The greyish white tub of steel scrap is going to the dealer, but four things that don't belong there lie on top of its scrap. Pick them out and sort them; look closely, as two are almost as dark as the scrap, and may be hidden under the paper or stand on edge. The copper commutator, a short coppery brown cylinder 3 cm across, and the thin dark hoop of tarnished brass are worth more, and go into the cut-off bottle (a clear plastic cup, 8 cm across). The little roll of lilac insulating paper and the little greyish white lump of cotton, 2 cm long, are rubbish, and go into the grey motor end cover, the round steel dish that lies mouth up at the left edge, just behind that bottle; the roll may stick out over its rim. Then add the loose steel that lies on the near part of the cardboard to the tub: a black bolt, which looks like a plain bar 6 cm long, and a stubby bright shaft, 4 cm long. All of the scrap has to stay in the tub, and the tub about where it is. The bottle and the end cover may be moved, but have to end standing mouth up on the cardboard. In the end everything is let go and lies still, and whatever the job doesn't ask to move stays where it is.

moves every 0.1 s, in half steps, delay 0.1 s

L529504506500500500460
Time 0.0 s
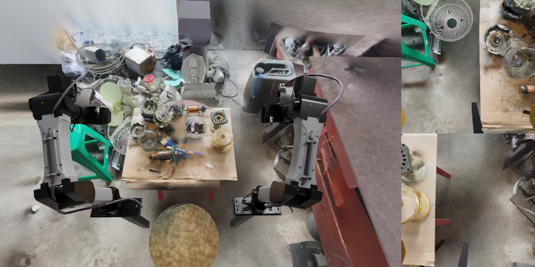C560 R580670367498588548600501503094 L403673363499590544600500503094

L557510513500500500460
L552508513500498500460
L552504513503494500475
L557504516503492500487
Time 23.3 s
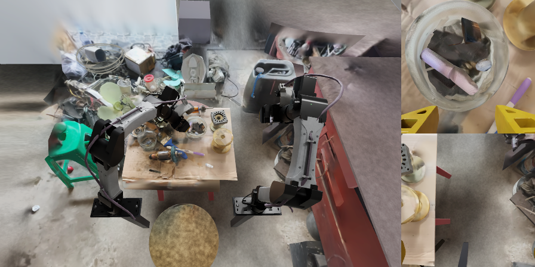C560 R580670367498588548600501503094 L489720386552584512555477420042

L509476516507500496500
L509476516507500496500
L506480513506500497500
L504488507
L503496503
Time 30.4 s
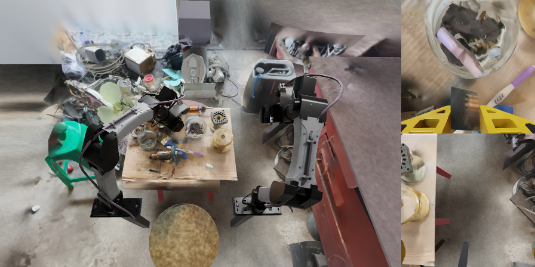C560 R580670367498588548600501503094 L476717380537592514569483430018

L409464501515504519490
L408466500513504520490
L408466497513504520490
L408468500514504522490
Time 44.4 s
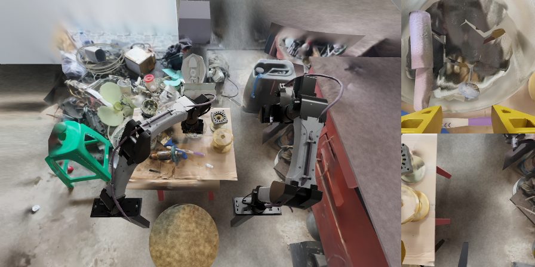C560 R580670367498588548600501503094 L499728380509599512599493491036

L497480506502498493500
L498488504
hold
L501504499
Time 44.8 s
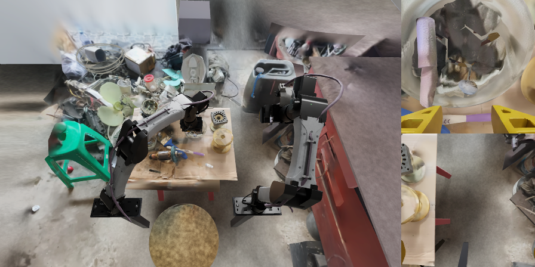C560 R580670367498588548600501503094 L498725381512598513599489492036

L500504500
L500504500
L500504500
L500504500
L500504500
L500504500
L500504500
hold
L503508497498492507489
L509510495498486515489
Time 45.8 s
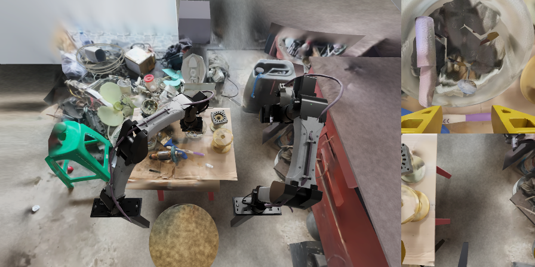C560 R580670367498588548600501503094 L498725381512599512599489493031

L516512497498478521495
L522520504502472526500
L522526504503472527500
L519526507506470527500
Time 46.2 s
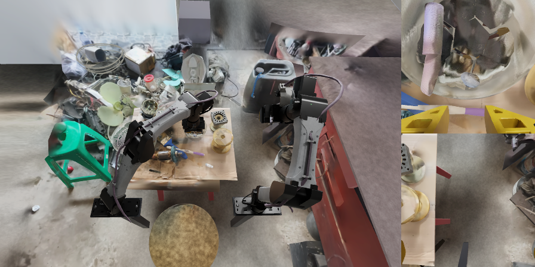C560 R580670367498588548600501503094 L499725379496600508600503507026

L511534515508478517500
L506542519511486509500
L499538514508494506500
L490538504502496509500
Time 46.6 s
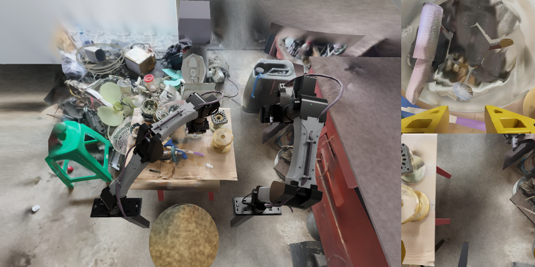C560 R580670367498588548600501503094 L501730381492599510599507514026

L491526502503498506500
L494518503503500506500
L494512503504502504500
L496510504506502503500
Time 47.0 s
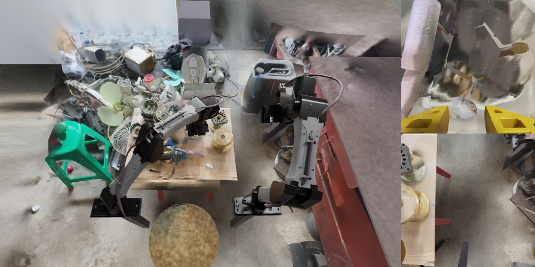C560 R580670367498588548600501503094 L500735381491599509599508515026

L494512503504502504500
L493514501503500506500
L493514501503500506500
L493516501503500506500
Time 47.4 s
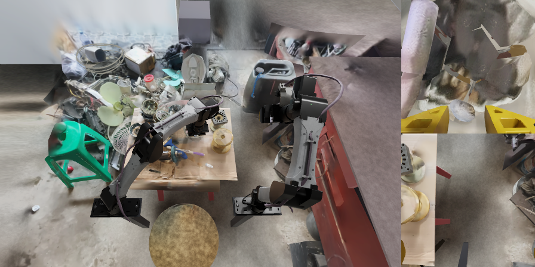C560 R580670367498588548600501503094 L500735381492599510599507515026

L493514501501502507495
L493514501501502507495
L493514501501502507500
L493514501501500507500
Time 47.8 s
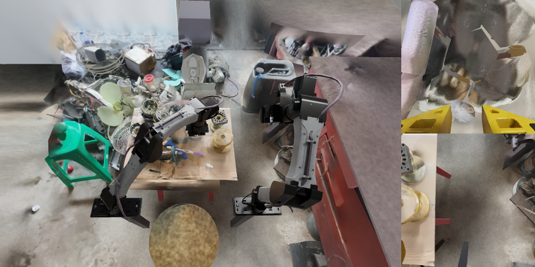C560 R580670367498588548600501503094 L500735381491599510599507515021

L496512501501500507500
L496512501
L497512503501500504479
L497512503500500503479
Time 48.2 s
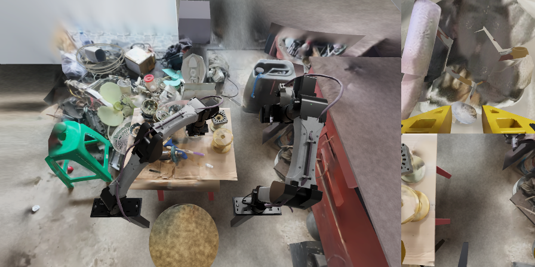C560 R580670367498588548600501503094 L500735382490599512599508515011

L499510499499500501490
L500506497499500501490
L503504497497500500490
L501504499
L503504500
L504504499
L503504497
L503504500
L503504500
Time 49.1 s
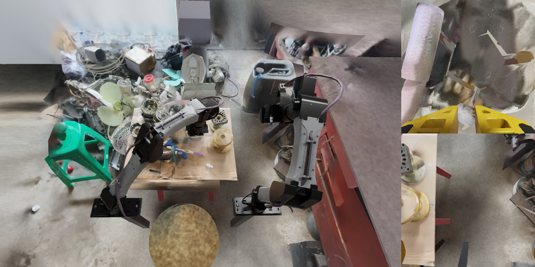C560 R580670367498588548600501503094 L499736382489599512598509515011

L503504497
L503502497
L501502499
L501502499
hold
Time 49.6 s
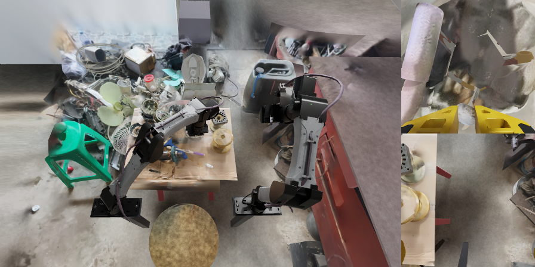C560 R580670367498588548600501503094 L499736382489599511598510515011

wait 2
L501494499501500499491
L503486500503500497491
L501474501504500496491
L503462503506500492491
L504442504509500489491
L507424505512500486491
L503392503516500482491
L497358500521500481491
L473332500525500477500
L473354503522500480500
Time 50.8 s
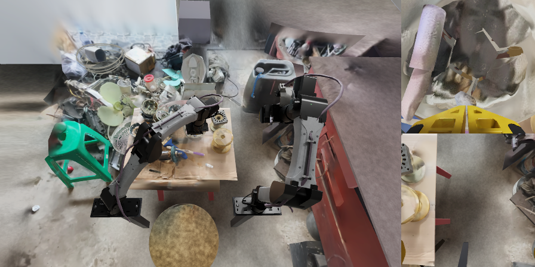C560 R580670367498588548600501503094 L499728381493599514599505515000

L453352505522500480500
L500500500500500500500
L500500500500500500500
L504504499
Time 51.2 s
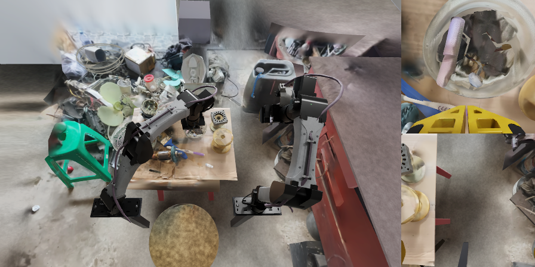C560 R580670367498588548600501503094 L497722382496599516599502516000

L501472499504500496500
L500458500509500495500
L500458500509500495500
L507466499506496495530
L514472498504492496530
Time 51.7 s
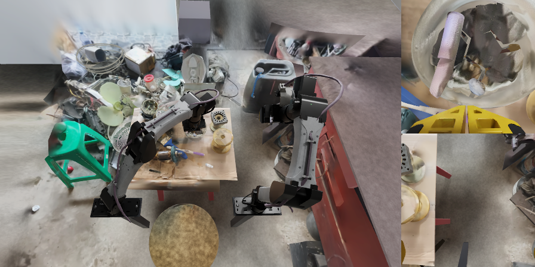C560 R580670367498588548600501503094 L497723381495599515599503517020

L521478500504488496519
L523488501504490496500
L517498501503490497500
L514496501501488499500
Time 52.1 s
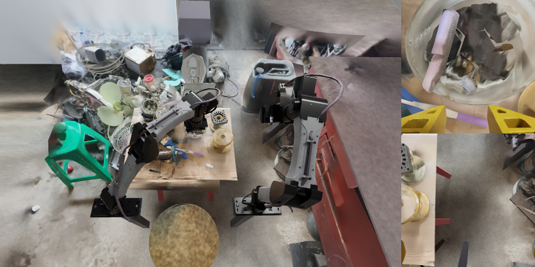C560 R580670367498588548600501503094 L499724381494599514598503521030

L515492502501488499500
L518494502503488497500
L515492502504492496500
L511486501504496496500
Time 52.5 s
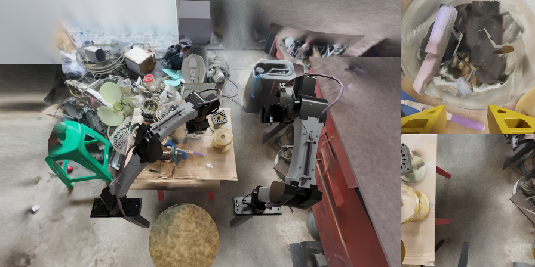C560 R580670367498588548600501503094 L501726381492599512596504527030

L507480502504498496500
L507480502
L507484502
L506484500
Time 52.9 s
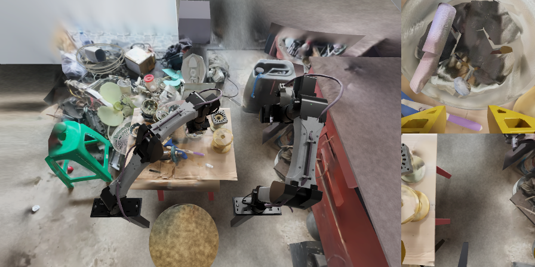C560 R580670367498588548600501503094 L501725382493599513596503528030

L506486500
L503490500
L501492501
hold
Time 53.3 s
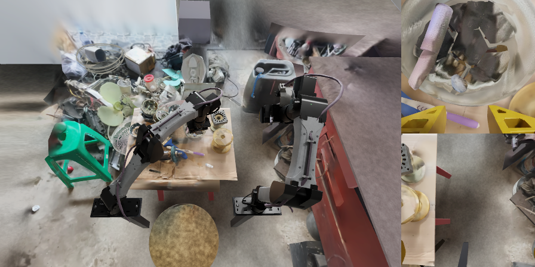C560 R580670367498588548600501503094 L502724381494599513596502528030

L497496500
L497496500
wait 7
L490518498497498506500
L483536496492498510500
L478546493488498514500
L482552498491498511500
L489558502494498508500
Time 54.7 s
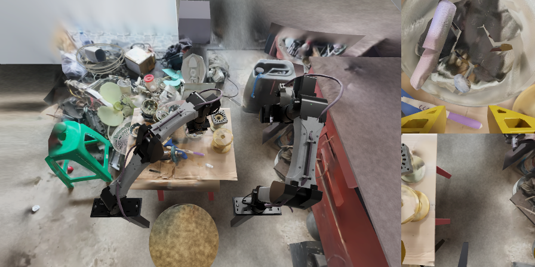C560 R580670367498588548600501503094 L501726380492599511596505528030

L490558501495498507500
L490546501497498506500
L489538502
L490526504
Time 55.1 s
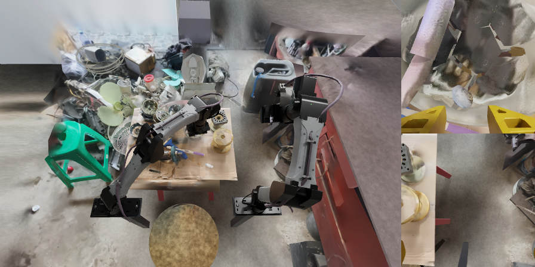C560 R580670367498588548600501503094 L501733381490599510596507528030

L491522505501500501500
L493522504
L489520499
L492522500
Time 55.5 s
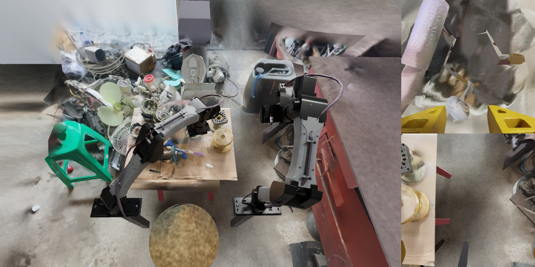C560 R580670367498588548600501503094 L501735382491599512596505528030

L492522500
L492522500
L492522500496498501492
L492522500496498501492
